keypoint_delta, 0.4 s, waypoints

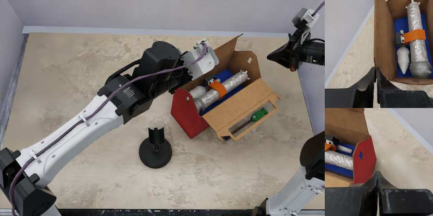R 351 615 459, -72 44 53, 60 3 80, 0. L 74 579 380, 62 43 65, 53 39 -76, 2. Camera 862, 3 91 41, 100 -3 0

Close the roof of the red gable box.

R500500500500500500500500500 L509516484499500501505503494
